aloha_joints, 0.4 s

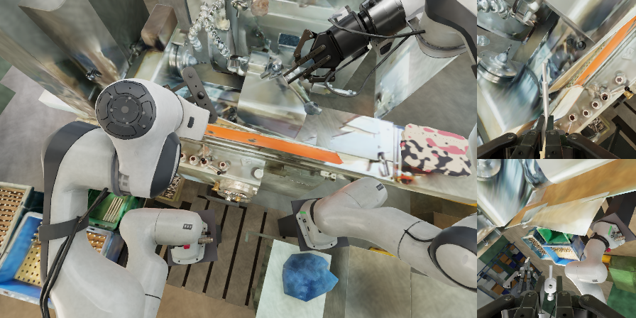R joints 26 -39 -19 -118 41 85 57, 310 -108 631, -12 78 -62, -69 -51 -51, 16. L joints -9 -66 -13 -140 0 104 51, 293 187 548, 52 3 -85, -79 -35 -50, 5. Camera -44 52 1059, 33 -2 -94, -10 -99 -2
[-0.156, -1.153, -0.225, -2.440, -0.007, 1.817, 0.892, 0.06, 0.456, -0.675, -0.326, -2.065, 0.716, 1.482, 0.996, 0.19]

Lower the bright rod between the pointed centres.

[-0.155, -1.030, -0.325, -2.367, -0.099, 1.871, 0.738, 0.00, 0.497, -0.543, -0.274, -1.983, 0.815, 1.553, 1.098, 0.00]
